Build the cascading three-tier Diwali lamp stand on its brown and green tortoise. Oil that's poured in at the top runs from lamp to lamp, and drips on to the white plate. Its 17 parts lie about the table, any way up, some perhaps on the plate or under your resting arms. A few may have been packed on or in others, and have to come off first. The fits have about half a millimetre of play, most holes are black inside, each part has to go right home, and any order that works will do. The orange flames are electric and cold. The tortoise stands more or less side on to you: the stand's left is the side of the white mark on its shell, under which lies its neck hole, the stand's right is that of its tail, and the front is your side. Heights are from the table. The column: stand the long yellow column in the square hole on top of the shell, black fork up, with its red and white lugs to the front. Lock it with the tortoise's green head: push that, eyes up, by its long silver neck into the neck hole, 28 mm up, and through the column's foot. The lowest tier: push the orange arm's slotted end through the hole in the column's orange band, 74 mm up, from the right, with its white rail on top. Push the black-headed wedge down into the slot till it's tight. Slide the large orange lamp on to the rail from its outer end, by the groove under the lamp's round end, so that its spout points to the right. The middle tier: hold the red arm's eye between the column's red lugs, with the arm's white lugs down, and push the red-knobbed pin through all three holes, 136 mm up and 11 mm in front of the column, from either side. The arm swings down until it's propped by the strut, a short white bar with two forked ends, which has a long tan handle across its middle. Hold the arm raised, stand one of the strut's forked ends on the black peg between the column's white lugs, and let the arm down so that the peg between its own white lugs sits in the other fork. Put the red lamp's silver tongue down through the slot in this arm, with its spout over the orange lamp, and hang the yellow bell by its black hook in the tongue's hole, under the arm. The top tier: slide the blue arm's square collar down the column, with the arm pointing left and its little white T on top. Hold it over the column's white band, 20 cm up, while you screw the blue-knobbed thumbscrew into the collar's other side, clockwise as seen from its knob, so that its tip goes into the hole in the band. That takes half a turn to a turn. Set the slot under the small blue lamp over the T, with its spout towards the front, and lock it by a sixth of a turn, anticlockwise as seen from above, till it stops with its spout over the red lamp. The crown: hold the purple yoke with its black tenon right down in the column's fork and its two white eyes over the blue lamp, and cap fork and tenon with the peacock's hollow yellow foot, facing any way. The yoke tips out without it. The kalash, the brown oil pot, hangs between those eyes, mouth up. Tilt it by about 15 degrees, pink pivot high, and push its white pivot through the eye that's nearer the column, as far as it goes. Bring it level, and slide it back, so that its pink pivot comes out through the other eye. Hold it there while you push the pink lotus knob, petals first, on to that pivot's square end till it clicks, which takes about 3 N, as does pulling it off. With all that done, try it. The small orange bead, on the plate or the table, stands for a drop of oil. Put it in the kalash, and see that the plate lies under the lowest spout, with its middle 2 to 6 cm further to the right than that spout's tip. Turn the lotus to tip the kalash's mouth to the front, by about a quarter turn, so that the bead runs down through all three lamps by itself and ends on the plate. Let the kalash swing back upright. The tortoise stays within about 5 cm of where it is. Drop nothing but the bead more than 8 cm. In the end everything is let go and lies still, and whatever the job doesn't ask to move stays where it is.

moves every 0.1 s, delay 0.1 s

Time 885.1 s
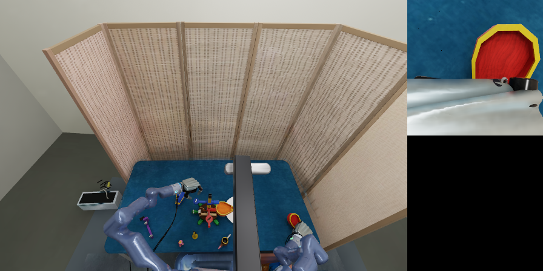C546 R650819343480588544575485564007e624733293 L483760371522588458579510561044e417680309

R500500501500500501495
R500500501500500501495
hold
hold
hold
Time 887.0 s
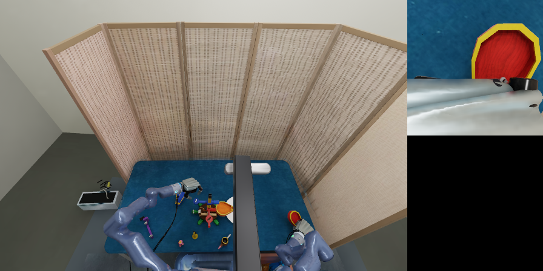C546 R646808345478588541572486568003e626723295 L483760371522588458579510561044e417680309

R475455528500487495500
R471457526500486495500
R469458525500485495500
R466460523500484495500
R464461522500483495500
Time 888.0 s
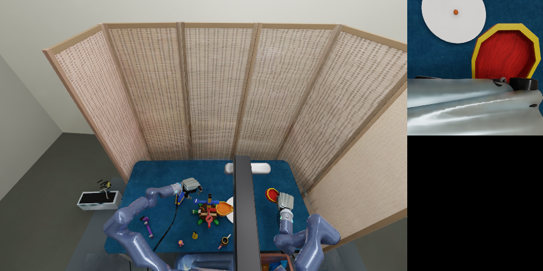C546 R612771366476593527523478595003e618691302 L483760371522588458579510561044e417680309

R470485510500487496500
R468486509500486496500
R471487508499487497500
R471488508499488496500
R468489507499487495500
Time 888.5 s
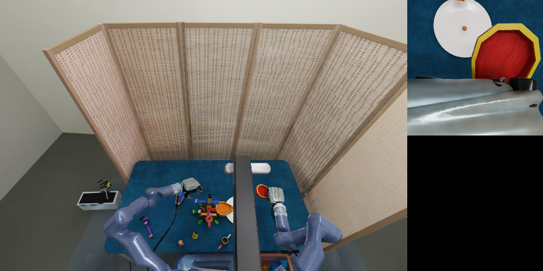C546 R598763371477595521499478598003e615683301 L483760371522588458579510561044e417680309

R469490506500487496500
R470490504500487496500
R467491503499487496500
R469492503499488497500
R468493501499487496500
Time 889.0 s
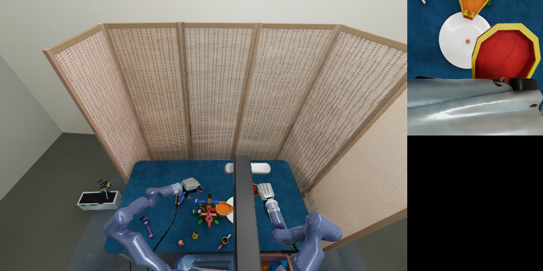C546 R583759373480597516478480596003e612678301 L483760371522588458579510561044e417680309

R467493499500486495500
R467493499500488496500
R468495496499488497500
R465496494499487496500
R467497494499487496500
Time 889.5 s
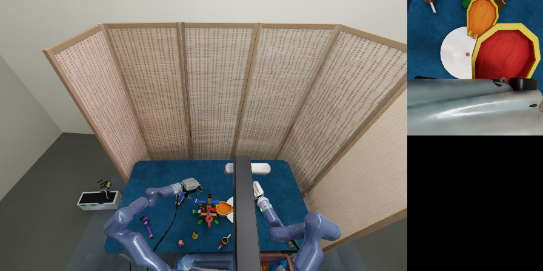C546 R566756372485598510455484588003e608674300 L483760371522588458579510561044e417680309

R466500492499487497500
R466502491500487496500
R466502491500488496500
R466504489499488496500
R466507487499488496500
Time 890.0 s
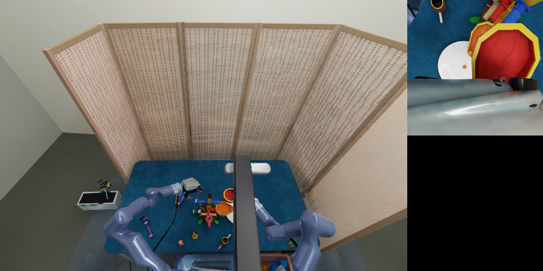C546 R549756368490599507436488576003e604672302 L483760371522588458579510561044e417680309

R466508486499487496500
R479504491500492498500
R480506491500493498500
R475511488500491497500
R468514485499489496500
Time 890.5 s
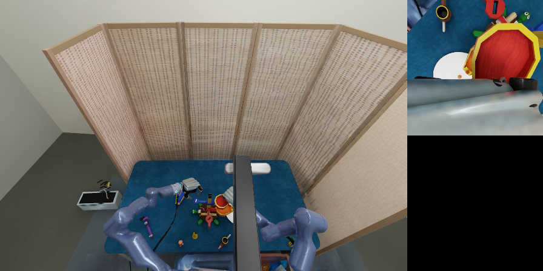C546 R536760362494600504423493564003e599674306 L483760371522588458579510561044e417680309

R480508491499493498500
R482509491500494499500
R481511490500493498500
R478512487499492498500
R483508491500494498500
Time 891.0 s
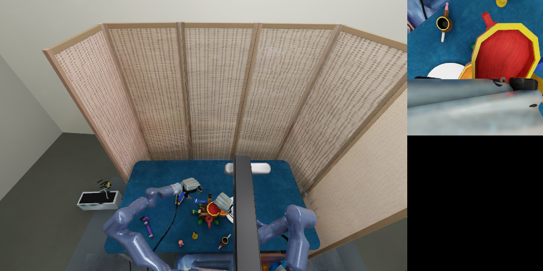C546 R525765356498600503415497553003e594677311 L483760371522588458579510561044e417680309

R486508492500496498500
R492504496
R495504499500498500500
R496506500
R496508498
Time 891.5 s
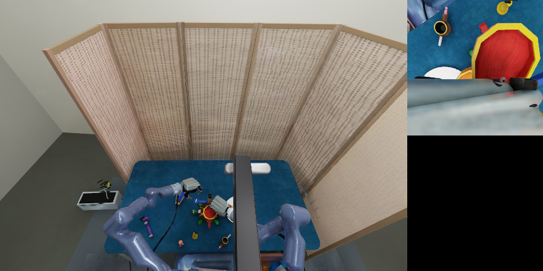C546 R520768353500600503412499548003e590679313 L483760371522588458579510561044e417680309

R497507498500499499500
R497506500
R497506499500499500500
R497505499500498500500
R499503500
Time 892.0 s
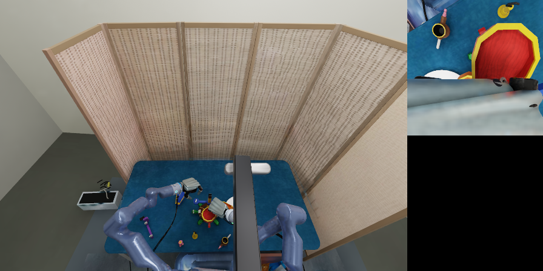C546 R518772352501600502411499546003e588683315 L483760371522588458579510561044e417680309

hold
hold
hold
R501502500
R502502500500500501500
R503502501501499502500
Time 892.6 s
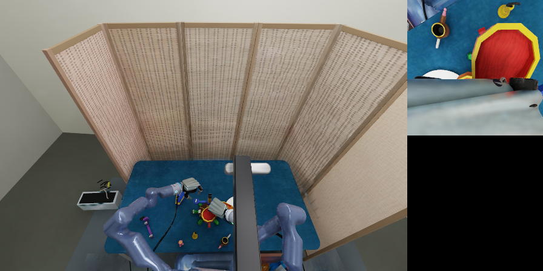C546 R518772352500600502411499545003e589684316 L483760371522588458579510561044e417680309

R503502501501499503500
R502502502
R502502501501500502500
R502501501
R502501501500499502500
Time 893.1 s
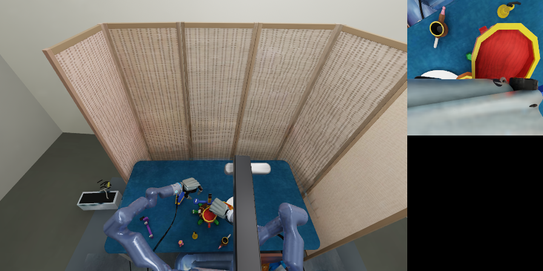C546 R519774352497600503410496544003e592687316 L483760371522588458579510561044e417680309

R501502501
R501505501
R500505500
R500503501
R500503502
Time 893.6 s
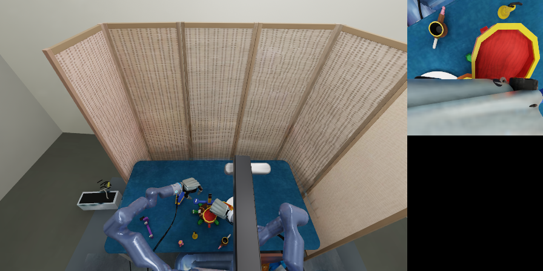C546 R519776352495600503410495543003e594689317 L483760371522588458579510561044e417680309

R500503501
R501504501
R500505501
R500507501
R500507500
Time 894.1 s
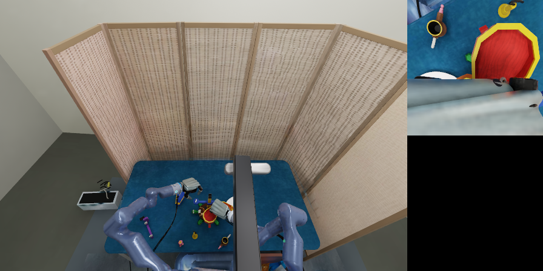C546 R519778352495600503410494543003e593691317 L483760371522588458579510561044e417680309

R502507500
R500500500
R500500500500500500500
hold
hold
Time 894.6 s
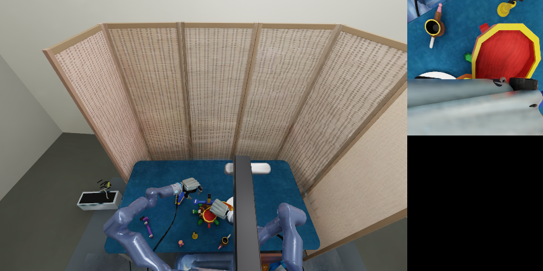C546 R519778353495600504410494543003e593693318 L483760371522588458579510561044e417680309

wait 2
R499500499
R499500498500501499500
R499499497
R498498497499502499500
R498499497
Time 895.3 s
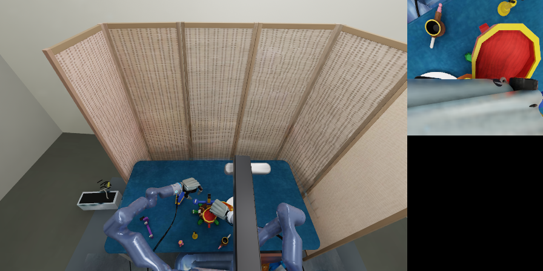C546 R519778353496600504411495545003e593693318 L483760371522588458579510561044e417680309

R498499498
R499500498
R499500498
R499499498
R499500498
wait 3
R499503499
R499506500
R501507500
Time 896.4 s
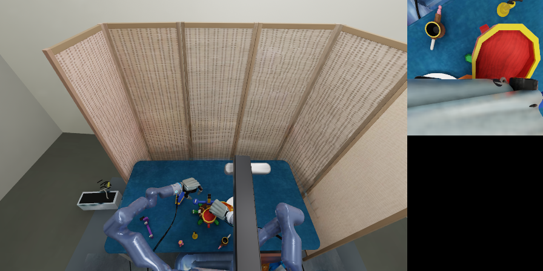C546 R519778352496600504411495546003e591692318 L483760371522588458579510561044e417680309

R500500500
R500500500
hold
hold
hold
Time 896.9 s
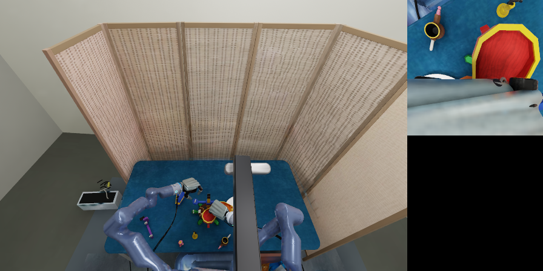C546 R518779352496600503411495545003e591693319 L483760371522588458579510561044e417680309

hold
R502500502
R504500503501500500500
R503500502
R503500502
R502499502
R502499502
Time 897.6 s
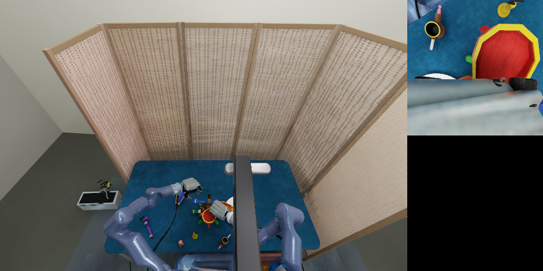C546 R519779352496600504411495545003e592693318 L483760371522588458579510561044e417680309

R502500502
R502500502
R502499502
R501499502
R500499502
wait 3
R500503501
R500506501
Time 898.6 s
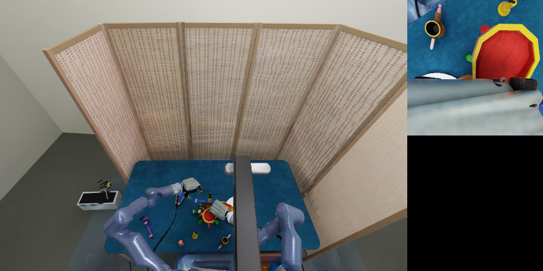C546 R519779352496600504411495545003e592694318 L483760371522588458579510561044e417680309

R500506500
R501505500
R501506500
R501506500
R500506500
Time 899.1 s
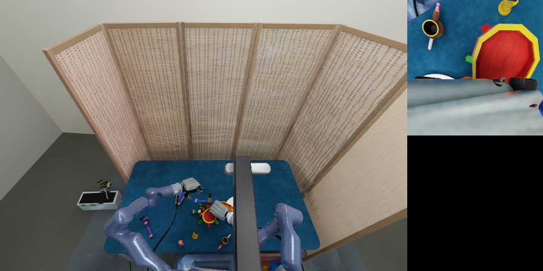C546 R519782353496600504411494545003e592696319 L483760371522588458579510561044e417680309

R500507500
R501506500
R501506500
R500506500
R500505500
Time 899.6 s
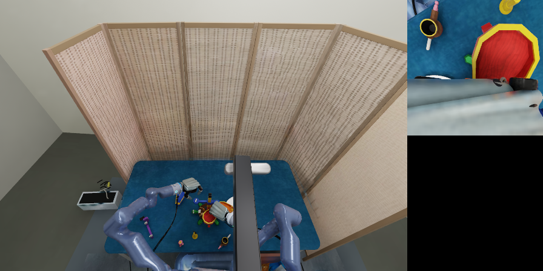C546 R519784353496600504411494545003e592699320 L483760371522588458579510561044e417680309

R500504500
R501504501
R502504501
R500500500
R500500500500500500500
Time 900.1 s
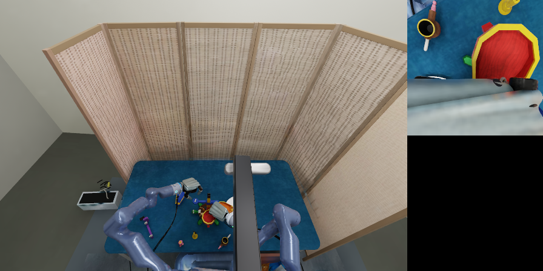C546 R518785353495600504411494545003e591701320 L483760371522588458579510561044e417680309

hold
hold
hold
hold
R500501500500500500517 L489498489506503503487
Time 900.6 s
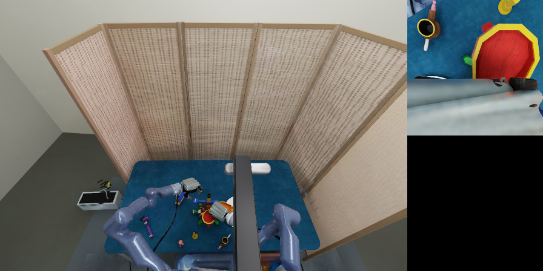C546 R518785353495600505411493545003e592701320 L483760371522588458579510561044e417680308

R500500499500500500517 L479497478512506507487
R501500499500500500511 L483497484508503505494
L484499485509503505500
L482500479514507507500
R500496499 L480503475514506508500
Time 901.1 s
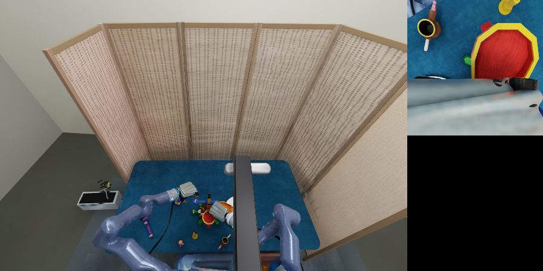C546 R518786353495600505411493545013e592700320 L476760363509596474584507554036e409679298

R501491498 L483505477514506508500
R501484498 L487508477514506508500
R501480498 L489510477515506508500
R500477499 L492512477514506508500
R500475498 L493513478514506508500
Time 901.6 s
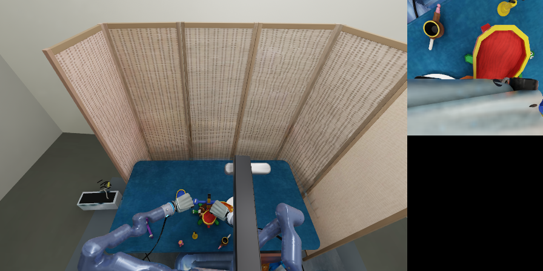C546 R519780352495600505411493545013e593696319 L469763352492600499589508545036e400685283

R500484499 L495515479515507508500
R499495499 L497517480514507508500
R499501498 L499518480514506508500
L501518480515506508500
L502520480515507507500
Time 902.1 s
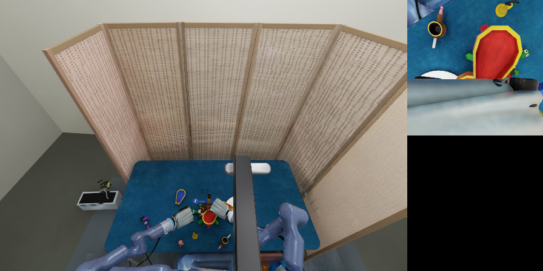C546 R519774352495600505411493545013e594689317 L467770342477593528593512536036e395699267

L503522480514507507500
L505523481514507508500
L506524481514507508500
L508525482515507508500
L509526482515507508500
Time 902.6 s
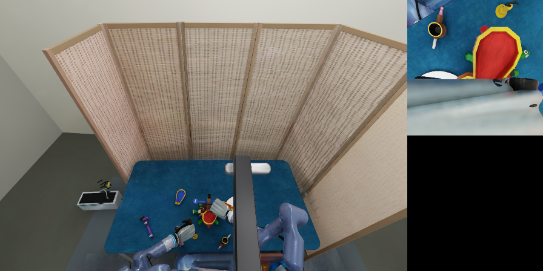C546 R519774352495600505411493545013e594689317 L469782332469575559595519526036e398717250

L512528483514507507500
L514530484514507507500
L517531485514506507500
L519531486513506507500
L514521491509504504500e516520495
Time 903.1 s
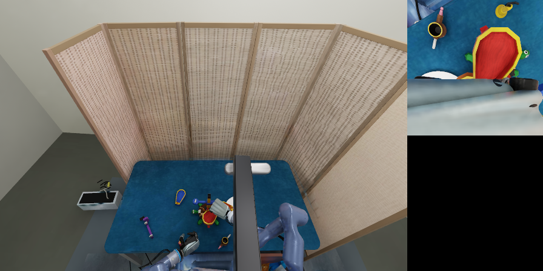C546 R519774351495600505411493545013e593689317 L475797324468551580594529520036e409733238

L514519494507504503500e514518499
L514521494507504503500
L515521494508504504500
L512516495506502502500
L508509497503501501500
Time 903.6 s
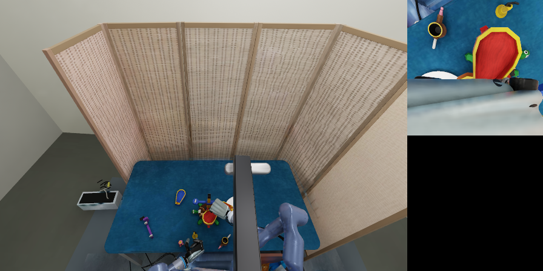C546 R519774351495600505411493545013e593689317 L481808321470536589593533518036e418743236

L506508500502501501500
L505509502503502502500
L504509502503502502500
L504506503
L503505503502501500500
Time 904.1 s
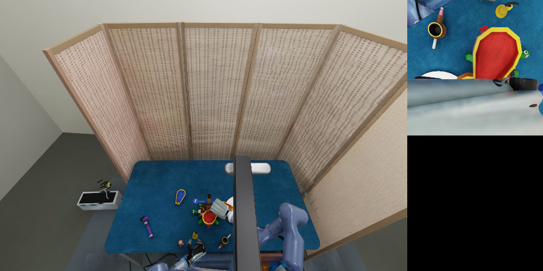C546 R519774351495600505411493545013e593689317 L483812321471531591592535517036e422748237

L503505502503501501500
L503506502
L504505502502501501500e501504507
L502503502e498502507
L501502500
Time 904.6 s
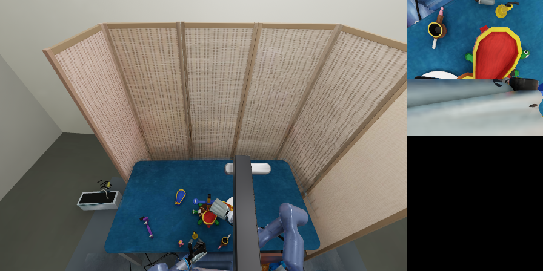C546 R519774351495600505411493545013e593689317 L485815322472527592592536517036e424750239

hold
hold
hold
L499502507
L497504514
L496504517
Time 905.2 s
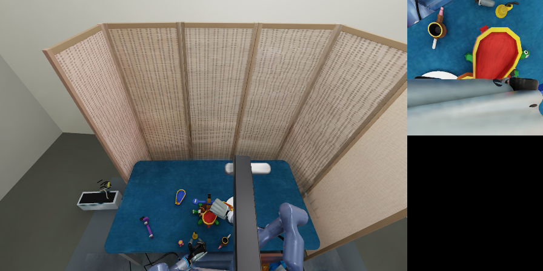C546 R519774351495600505411493545013e593689317 L484816324472527592592536517036e424751241

L496503517
L497503514
L497502511
L500501507500500500488
L501500506500500500488
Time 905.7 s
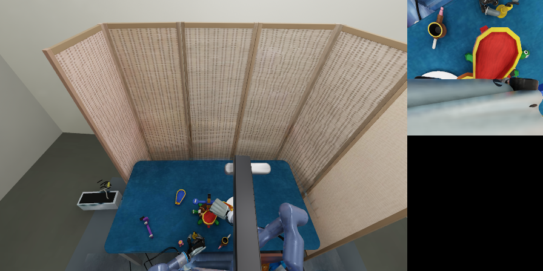C546 R519774351495600505411493545013e593689317 L483817330473527592592536517032e423753246

L502501505500500500487e497500508
L501501505500500500493e496500508
L500501502
hold
L499501500499499500486
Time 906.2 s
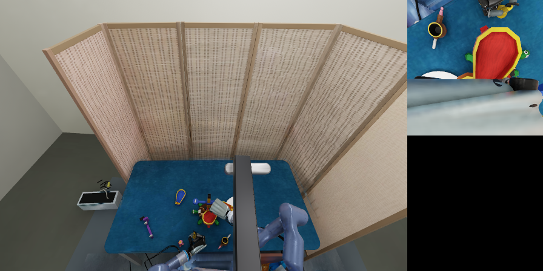C546 R519774351495600505411493545013e593689317 L484817332473527593592536517016e422753249

L499501500499499500486
L499502500499500500488
L498502499500500500489
L498502499500500501489
L499502500
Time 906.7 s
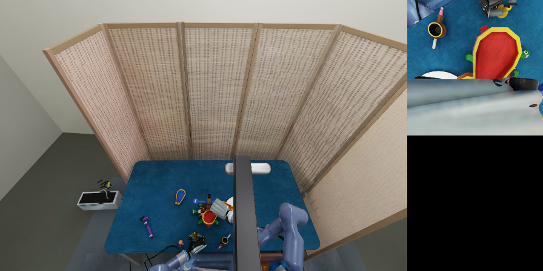C546 R519774351495600505411493545013e593689317 L484817332473527593592535517015e422753249

L499502500
L499497500
L499492500
L499483499
L501475499
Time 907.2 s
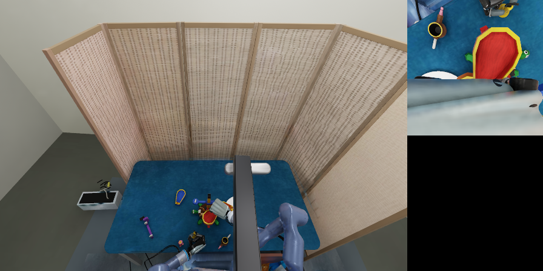C546 R519774351495600505411493545013e593689317 L483815332472527592591537517015e421752248

L501483499
L500494500
hold
L502498500
L502498500
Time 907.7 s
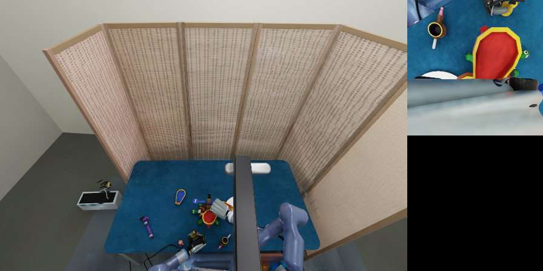C546 R519774351495600505411493545013e594689317 L483810332472527592591537517015e418749247

L502498500
L501498500
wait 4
R509490508 L508498496498504500490
R517480515 L516496492496509500490
R522474520 L518495491496511501490
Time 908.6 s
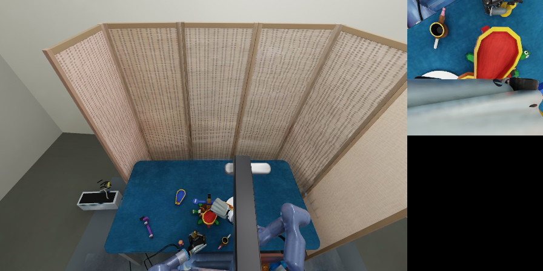C546 R521771353495600504411493545013e596687315 L485810331476529593592536513015e416748249

R521476518 L517496491496511501490
R522476518 L519496491496511501490
R522476518 L519496492496511501490
R513486511 L526495494496514500490
R505496504 L532495496495516500490
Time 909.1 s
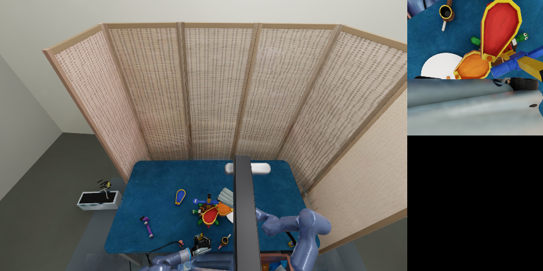C546 R530759362494600504411493545013e604676305 L496807327494537593593536492015e410745261

L523496498497510500490
L520499507501505499490
L525504516501503497490
L528501518501503496490
L518503519503499496490
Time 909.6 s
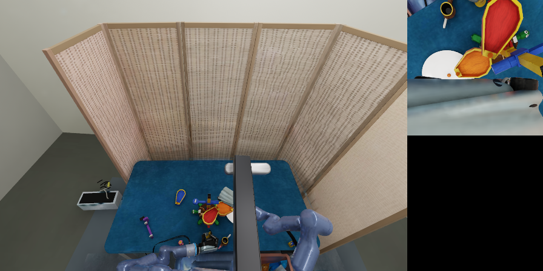C546 R531759362495600505411493545013e605676304 L508807330508539592592534478015e412746276

L508505520504495497490
L504506519503493498490
L504504515503494498490
L502504512502496498490
L499503510501497499490e505504503
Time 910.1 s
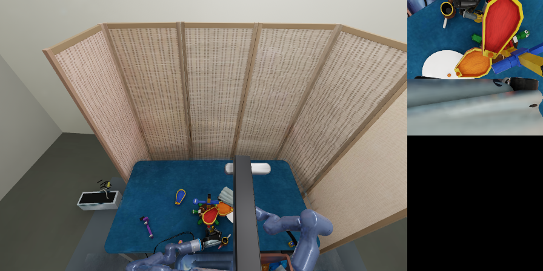C546 R531759362495600505411493545013e605676304 L512809339503533594594531486015e420753276

L497502508
L497502506500499499490
L496502506
L497501507501498500490
L498501506
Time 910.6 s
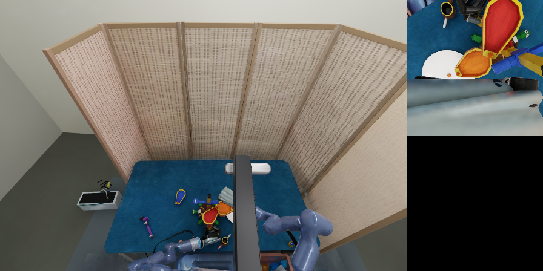C546 R531759362495600505411493545013e605676304 L511809342501532595595530489015e421754277

L498501505
L497501503
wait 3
L499501501
L498502502501499501490
L497502502
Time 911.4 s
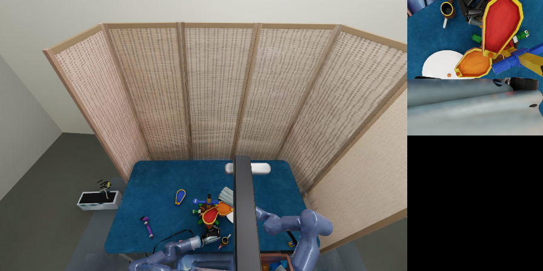C546 R531759362495600505411493545013e605676304 L510809344499531595595530491015e422754277

L497502502501498501490
L496501503
L496500504
L497499504
L497500503
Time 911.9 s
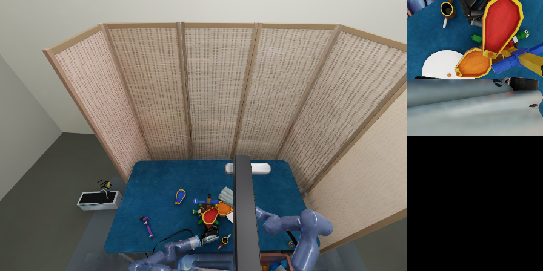C546 R531759362495600505411493545013e605676304 L508810345497530595595531493015e422754277

L498500502
L497500502
L497500503
L497500503e498496507
L497500504e498496508
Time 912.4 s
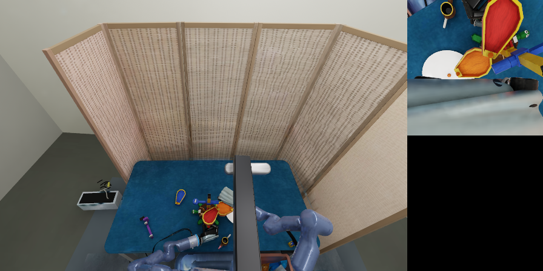C546 R531759362495600505411493545013e605676304 L507810347497529596595531493015e421754278

L496501503
L497501503
L498500502
hold
hold
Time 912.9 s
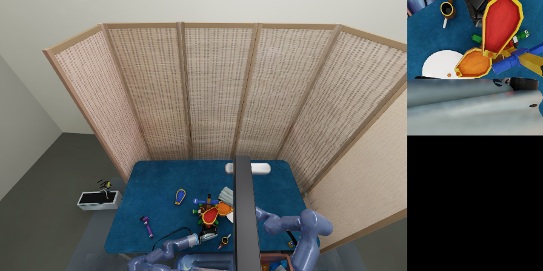C546 R531759362495600505411493545013e605676304 L506810348497530595595531493015e420753280

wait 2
L500502500
L500503500
L500504500
L501504500
L501504500
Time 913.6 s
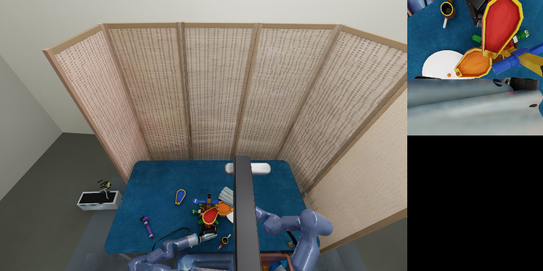C546 R531759362495600505411493545013e605676304 L505811348497530595595531493015e421753280

L501504500
L500505500
L500500500
L500500500500500500490
hold
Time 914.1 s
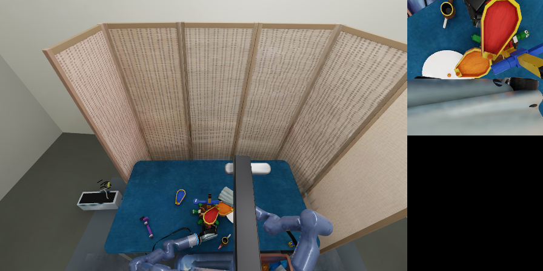C546 R531759362495600505411493545013e605676304 L506811348498530595595530493015e422754280

hold
hold
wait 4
L500500500500500500516
L500500500500500500516
L500500500500500500512
